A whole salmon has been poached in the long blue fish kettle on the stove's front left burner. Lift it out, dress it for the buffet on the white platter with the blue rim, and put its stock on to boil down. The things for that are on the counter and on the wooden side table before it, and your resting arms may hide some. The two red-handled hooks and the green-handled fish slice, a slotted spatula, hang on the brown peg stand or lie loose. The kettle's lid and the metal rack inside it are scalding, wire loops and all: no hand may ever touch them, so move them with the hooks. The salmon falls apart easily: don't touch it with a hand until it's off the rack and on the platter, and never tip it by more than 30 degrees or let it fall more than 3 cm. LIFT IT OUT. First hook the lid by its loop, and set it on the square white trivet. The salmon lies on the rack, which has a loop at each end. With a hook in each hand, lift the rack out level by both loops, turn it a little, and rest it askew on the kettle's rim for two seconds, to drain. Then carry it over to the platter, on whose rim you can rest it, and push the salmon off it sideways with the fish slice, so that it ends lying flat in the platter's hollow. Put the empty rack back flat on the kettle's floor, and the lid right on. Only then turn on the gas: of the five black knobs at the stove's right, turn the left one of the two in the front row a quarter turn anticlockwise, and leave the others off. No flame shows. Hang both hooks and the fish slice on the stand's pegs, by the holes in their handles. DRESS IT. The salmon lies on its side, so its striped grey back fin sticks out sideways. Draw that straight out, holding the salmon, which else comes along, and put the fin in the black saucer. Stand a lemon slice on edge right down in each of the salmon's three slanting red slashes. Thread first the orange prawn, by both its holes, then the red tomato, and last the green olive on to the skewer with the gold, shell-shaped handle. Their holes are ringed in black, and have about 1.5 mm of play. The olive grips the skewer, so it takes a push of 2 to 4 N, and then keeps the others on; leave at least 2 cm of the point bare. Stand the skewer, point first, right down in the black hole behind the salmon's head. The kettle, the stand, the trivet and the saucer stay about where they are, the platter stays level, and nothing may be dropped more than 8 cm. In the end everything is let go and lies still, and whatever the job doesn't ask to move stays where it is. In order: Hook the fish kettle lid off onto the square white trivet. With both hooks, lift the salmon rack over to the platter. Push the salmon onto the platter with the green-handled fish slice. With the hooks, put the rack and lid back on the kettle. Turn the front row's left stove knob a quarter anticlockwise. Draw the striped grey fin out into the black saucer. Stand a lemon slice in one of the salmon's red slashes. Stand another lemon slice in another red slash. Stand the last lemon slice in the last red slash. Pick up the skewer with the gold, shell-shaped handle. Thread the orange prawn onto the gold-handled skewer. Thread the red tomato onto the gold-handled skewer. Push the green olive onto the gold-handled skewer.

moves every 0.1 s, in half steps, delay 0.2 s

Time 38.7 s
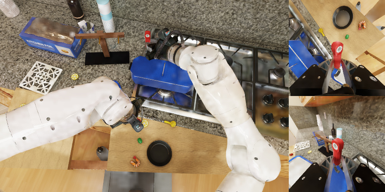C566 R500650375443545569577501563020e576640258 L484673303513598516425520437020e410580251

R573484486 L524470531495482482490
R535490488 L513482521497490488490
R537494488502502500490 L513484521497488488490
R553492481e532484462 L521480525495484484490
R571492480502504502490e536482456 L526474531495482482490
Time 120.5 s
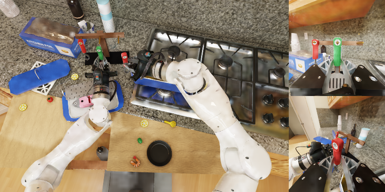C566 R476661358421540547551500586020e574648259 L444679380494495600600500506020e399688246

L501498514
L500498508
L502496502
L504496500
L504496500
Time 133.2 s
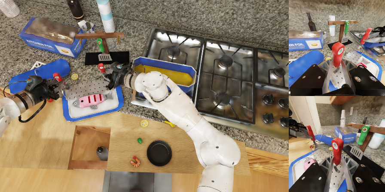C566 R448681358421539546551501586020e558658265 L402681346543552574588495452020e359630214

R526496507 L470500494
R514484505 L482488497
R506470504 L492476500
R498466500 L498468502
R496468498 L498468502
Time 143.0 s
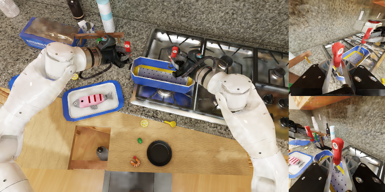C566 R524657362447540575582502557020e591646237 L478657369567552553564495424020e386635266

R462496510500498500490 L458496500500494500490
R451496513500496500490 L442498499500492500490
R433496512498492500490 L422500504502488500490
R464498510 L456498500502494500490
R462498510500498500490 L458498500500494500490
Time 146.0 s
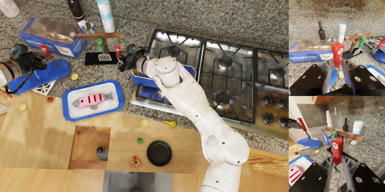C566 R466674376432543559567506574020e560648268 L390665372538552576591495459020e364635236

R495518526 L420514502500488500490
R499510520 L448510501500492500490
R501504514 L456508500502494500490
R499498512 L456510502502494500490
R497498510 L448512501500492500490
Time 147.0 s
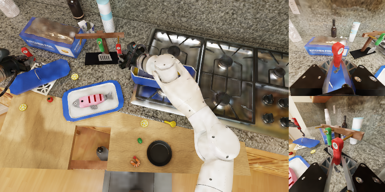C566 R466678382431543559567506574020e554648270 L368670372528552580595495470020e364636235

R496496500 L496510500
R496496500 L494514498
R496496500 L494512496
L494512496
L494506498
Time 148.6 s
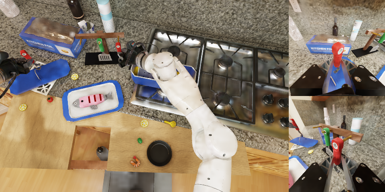C566 R466678385433544560568504573020e551647271 L364674372528552581595495470020e364637235

R500502508
R500502508
R501502510
R501502512
R501502514
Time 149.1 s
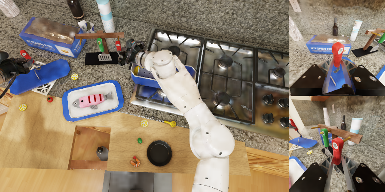C566 R466678386433544560568504573020e549646272 L364674372528552581595495470020e364637235

R501504514
R501504512
R503504512
R500500500
R500500500
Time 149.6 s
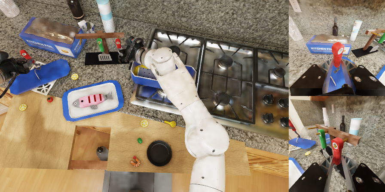C566 R465678390433544560568504574020e545645274 L364674372528552581595495470020e364637235

hold
hold
hold
hold
R500500506 L500510500
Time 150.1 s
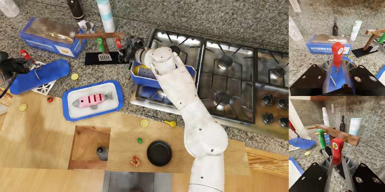C566 R465678390433544560568503573020e544644274 L364674372528552581595495470020e364637235

R499500512 L498522502502500504490
R500502508500500500529 L496536500
R500500502500500500529 L502542498
R502502500500500500520 L500536496
L496532494
R519498485 L486520491
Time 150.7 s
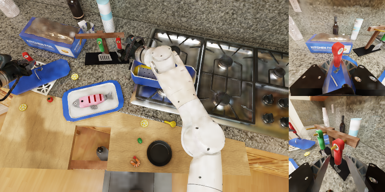C566 R465678392433544560568504574046e543644274 L364679372527551582595497470020e364638235

R536494470 L475514487
R538492462 L471506487
R526490457 L471506487
R513494473 L484492491
R499500490 L492480496
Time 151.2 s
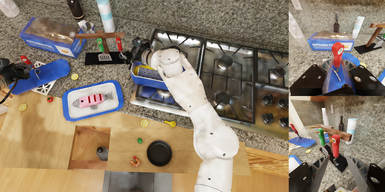C566 R473677387433544560568503573048e552645271 L360682370527551581595497470020e363638234

R494502496 L502472500
R498502498 L504474500
L502476500
L500478500
L502476504
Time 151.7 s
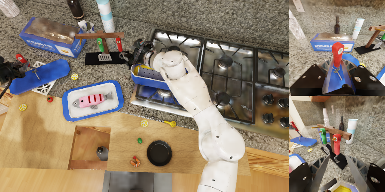C566 R474676385433544560568503574048e556646270 L358677369527552581595497470020e363637234

L502478504
L502480502
L502478502
L502478502
L502480504
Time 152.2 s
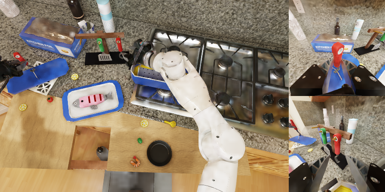C566 R474676384433544560568504574048e556646270 L358674369527552581595497470020e363636234

L502486504
L504492504
L504494502
L504494502
L504494502
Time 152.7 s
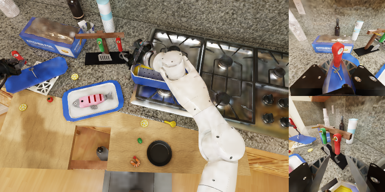C566 R474676384433544560568504574048e556646270 L358671369527552581596497471020e363636234

L502494502
L502496502
hold
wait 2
R525498489496504498489 L522486495500502500490
R553496475492510494489 L543472488500504500490
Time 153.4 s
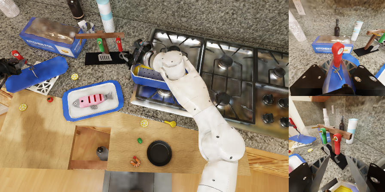C566 R474676384433544560568504574048e557646269 L358671369527552581595497470020e363636233

R565492473492512494493 L557462485500508498490
R556490467492510494500 L559462485500508498490
R560492467490510495500 L557462485502506500490
R539492478494506496500 L540474490
R539492480494506496500 L542476490500506500490
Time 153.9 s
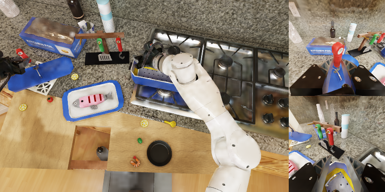C566 R488676378441552562575506566037e567645264 L369664366530552580594496467020e362635230

R553492473492510494500 L545472486
R567488473492512492500 L555462485502506500490
R537490478496506496500 L540474490502506500490
R539490480496508496500 L540478490500506500490
R555494473492510494500 L547476488
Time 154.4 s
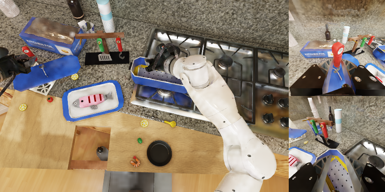C566 R501674372449559562580507559037e575643258 L380657363533552579593497463020e361634227

R567492473490512495500e533468472 L563468487502508500490
R541492482494508496500e523464481 L542478490502506500490
R543492482496508494500 L540484492500504500490
R555496473492508492500 L552484489500506500490
R567492473490512493500 L567478488500510500490
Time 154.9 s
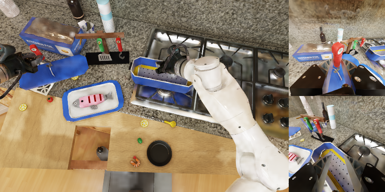C566 R514673366456565562585508552037e581639253 L391651360536552577591497459020e361634227

R539490484494508496500 L546486494500506500490
R541492482496508496500e517468479 L544488496500506500490
R557492475492510494500e523454471 L554490495500506500490
R573492474492512492500 L572488494502508500490
R543494482494508496500 L548492496500506500490
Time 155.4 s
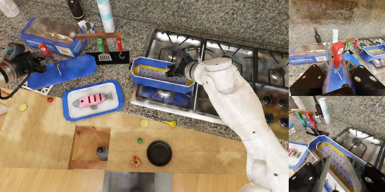C566 R528672360465572560590508544037e586634247 L404648358540552575589496455020e362633229

R545496482494508494500 L546498496500506500490
R557496475492510494500 L556496497500508500490
R573494472492514492500 L572496496500510500490
R545496482494508494500 L546500498500506500490
R543496482494508494500 L544500498500506500490
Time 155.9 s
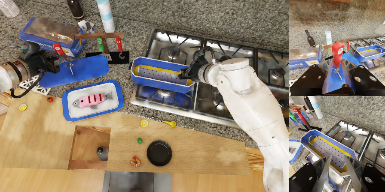C566 R542672353474578557594506535037e589624241 L419646357545552573586496449020e363633232

R559498475492510494500 L554500499500506500490
R573494472492512492500 L572500496500510500490
R549496481494510496500 L546502496500506500490
R547496484494510496500 L544504498500506500490
R559498477492510494500e489452481 L554502501500506500490
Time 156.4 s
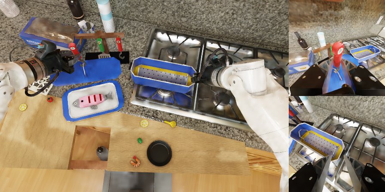C566 R556672347482583552596504527037e590613234 L432645357550552570583497444020e365632238

R573496474492514492500 L572502500500510500490
R549494483494510496500 L546500500500506500490
R547498482494508496500e487466489 L544502502500506500490
R561500475492510494500 L554502503500506500490
R575500472492514492500 L568502502500508500490
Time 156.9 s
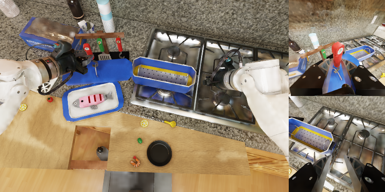C566 R568672341490588547598501518037e588605230 L445645356553552567579497439020e367632243

R547498484494510494500 L542502502e511486517
R545498484494508496500e482468497 L542504504500506500490e513482517
R559500475492510494500e480466495 L552502507500508500490
R577500472492514492500 L568502504500510500490
R547500484496510496500 L540502504
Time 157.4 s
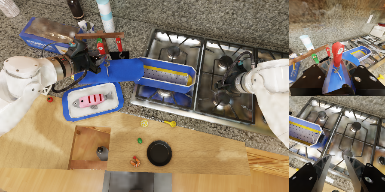C566 R580673336496591541599499511037e585597229 L457645357556552564576497436020e371630249

R549502483494510494500e482480503 L538502506500504498490
R559506475492510494500e478474507 L553502509500506498490
R573506472492514492500 L568504506500508500490
R551502481494510494500 L540506508e519482519
R547506484494508494500 L539506510500504500490e521480517
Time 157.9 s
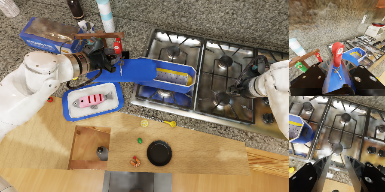C566 R596675328506594533600494501037e580592229 L473645357561552560571497429020e377628257

R559512475492510494500e481488515 L549504511500506500490
R570516468490512493500e481490519 L567504509500508500490
R549508481494508494500 L538502508
R547512482494508494500 L539504510500504500490
R557516477492512494500e485500523 L551504513500506500490
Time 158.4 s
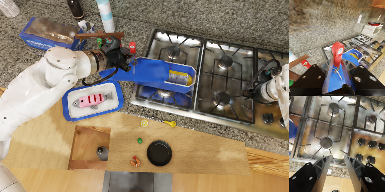C566 R609678322513596526599489493037e577590232 L487646359565552556567497426020e385625264

R569522470490514495500e484502531 L567506509500508498490
R547512482494508494500 L537506510
R549512481494508494500 L537508510500504500490e529486517
R557516479494510494500 L553506513500506500490e541482522
R569522470492512492500e488516535 L567504509500510500490
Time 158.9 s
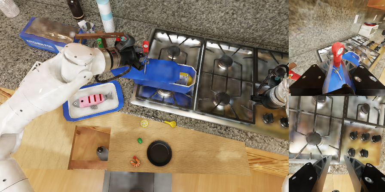C566 R622682317518597517598484486037e575591237 L499646360568552553563497422020e393624269

R545514482494508494500e478506535 L537502510
R547512482494508494500 L535502514500502500490
R553516479494510494500 L547502514500504500490
R555518477492510494500 L552502505500506500490
R543512484494506496500e490524533 L535504510500504500490
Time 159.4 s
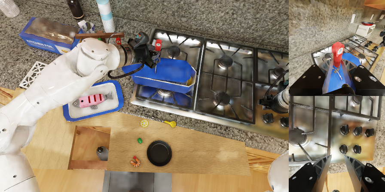C566 R634687311524597509595478479037e574595244 L512647362571552548558497419020e402622274

R531506488496504496500e483514529 L521502511
R522508495 L508506508
R514516499 L500510506
R512516499 L500514504
R510512499e491510516 L502514504
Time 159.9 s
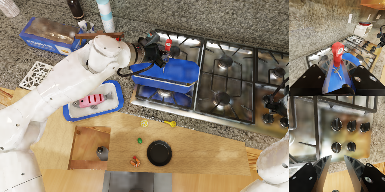C566 R642691308527596504594475476037e573601250 L520647363572552546555497417020e409621276

R508510502500502500500e485510521 L502512502
R512510497 L502510502
R512510499 L502510504
R508510502 L502510504
R504504502 L500510502e500492498
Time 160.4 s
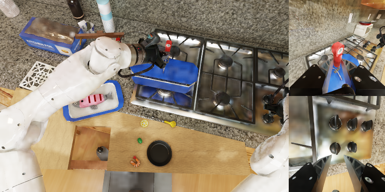C566 R644695308527596503594475475037e572604253 L520649363572552546555497417020e409622277

Re490498507 L498506504e500492498
R502498502e490496507
hold
hold
hold
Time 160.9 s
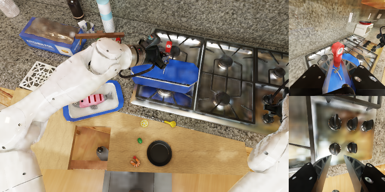C566 R645696308526596503594475475037e571605254 L520650363572552546556497417020e409621277

hold
R504508502500500498492 L500506500500502500490
R504520506500500498492 L498510500
R502528508500498500495 L496514502
R502526506 L496516502
R502522506 L496514500
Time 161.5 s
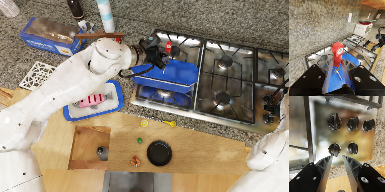C566 R645699308527596503593474475030e572606254 L521651363572552546555497416020e409621277

R502512506 L498510500
R502510504e491508513 L498510500
R502512504e489508513 L498512500
R504514500 L498514500
R502510500 L498512502
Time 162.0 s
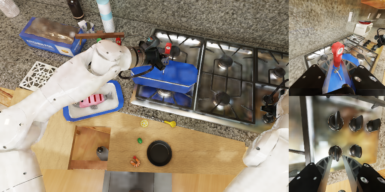C566 R646703309527596504594475476029e572610256 L520653363573552545555497416020e409622277

R502510502 L496512502
R502512502 L496512500
R502508502502500500478 L498510500
R500502502502500500478 L498506500
R498500500500500500489e492500506 L498504500
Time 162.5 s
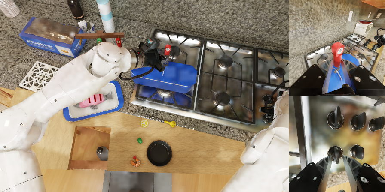C566 R647706309527596503594474476029e572612257 L520655363573552545555497416020e408623277

R502498500500500498492e492502506 L498504500
R502498500500500498492 L498504500
R502500500500500500492 L498504500
hold
hold
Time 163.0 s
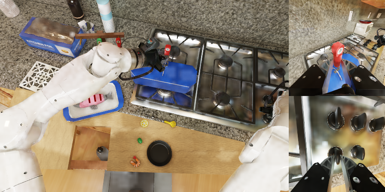C566 R647706309527596504594474476015e571612258 L520656363573552546555497416020e408624277

hold
hold
hold
hold
L502516500
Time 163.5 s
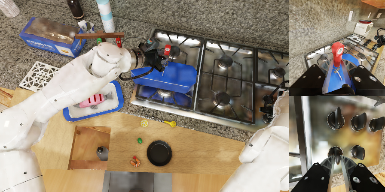C566 R647706309527596504594475476015e571613258 L520656363572552546555497416020e408624277

L502528498
L502532496
L502524498
L514514497
L524508495
L534500490
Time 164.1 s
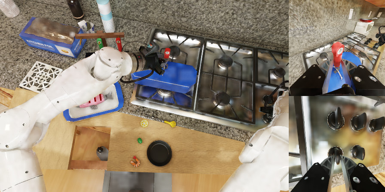C566 R647706309527596504594475476015e571613258 L521661363572552546555497417020e408626277

L534496490
L526482493
L516470495
L506452502
L506446500
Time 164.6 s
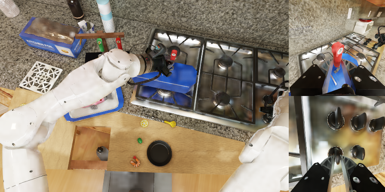C566 R647706309527596504594475476015e571613258 L527660361572552545555497416020e412626278

L506464498e508494502
L504486498e504504502
hold
hold
hold
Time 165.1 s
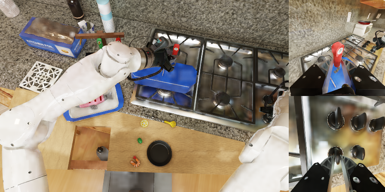C566 R647706309527596504594475476015e571612258 L528652361572552546555497416020e413623278

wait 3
R502500500500492500490 L500480500
R502500500500482500490 L498462500
R502500500500476498490 L470464504500496500490
R502500500500474498490 L440482507
R502500500500478500490 L430494510500494500490
R502500500500478500490 L434500507500494500490
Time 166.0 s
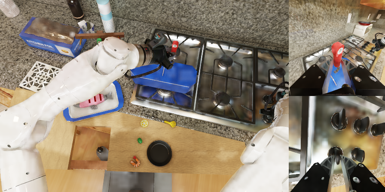C566 R647706309527596507596474488015e571610257 L524648362572552546556497417020e412621277

R504500500500476500490 L436504503498496500490
R504500500500476500490 L430504506498496500490
R502498500500488500490 L458502502
R502498500500488500490 L458502502500496502490
R504500500500480500490 L444506503500496502490
